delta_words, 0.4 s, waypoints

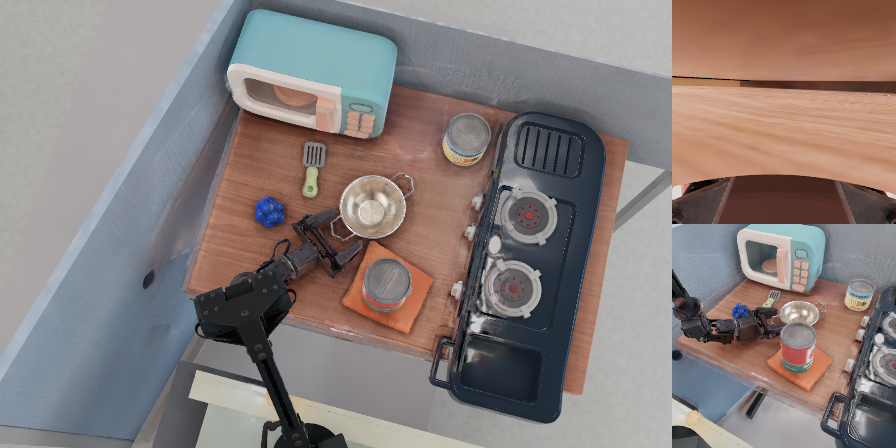R 8 1246 326, 79 21 57, -59 3 81, 55. Camera 1281, 0 96 26, 100 0 0

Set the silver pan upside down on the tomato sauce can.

R left 1 down 6 away 1 tipleft 1 open 1
